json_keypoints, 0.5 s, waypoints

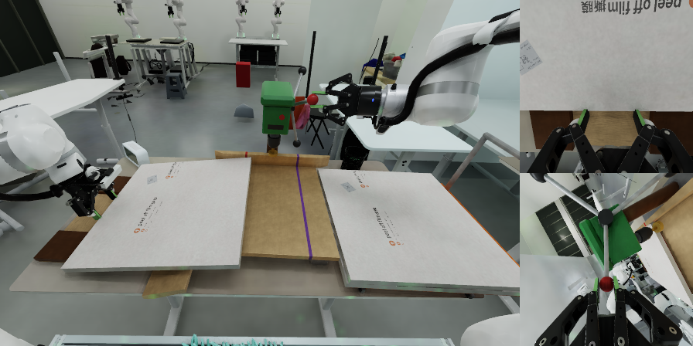R 541 -158 361, 36 92 -14, -39 2 -92, 33. L 421 482 28, -1 -25 -97, -100 4 0, 82. Camera -72 8 576, 79 -3 -62, -1 -100 3
{"right": {"points": [497.5, -268.7, 377.2, 551.3, -158.6, 385.0, 530.7, -157.6, 336.6]}, "left": {"points": [422.1, 512.0, 144.4, 370.1, 484.0, 28.2, 472.1, 479.8, 28.4]}}

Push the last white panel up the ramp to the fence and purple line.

{"right": {"points": [497.5, -268.7, 377.1, 545.0, -158.3, 370.0, 537.1, -157.9, 351.6]}, "left": {"points": [424.2, 444.4, 143.9, 372.1, 415.3, 28.0, 474.1, 411.4, 28.1]}}
